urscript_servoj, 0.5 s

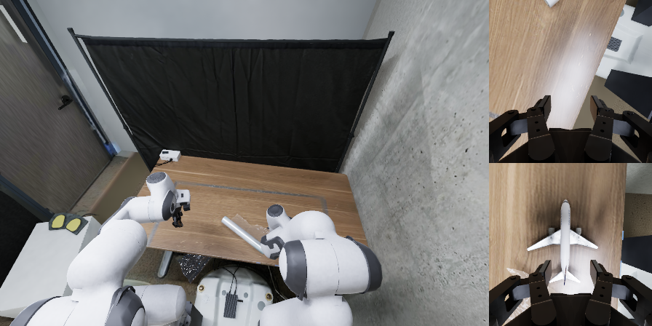R joints 8 -1 -5 -160 -33 154 77, 365 -248 77, 0 -24 -97, -100 -2 0, 50. L joints 8 -30 -3 -157 -7 128 37, 361 272 239, 2 -6 -100, -95 -31 0, 50. Camera -90 -57 1151, 69 4 -72, 9 -100 3
servoj([0.1369, -0.0245, -0.0885, -2.7914, -0.5782, 2.6886, 1.3465]) # right
rq_move(105) # right
servoj([0.1402, -0.5181, -0.0589, -2.7389, -0.1190, 2.2298, 0.6374]) # left
rq_move(104) # left

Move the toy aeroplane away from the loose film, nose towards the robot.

servoj([0.1490, -0.0045, -0.0878, -2.7552, -0.6324, 2.6502, 1.4243]) # right
rq_move(106) # right
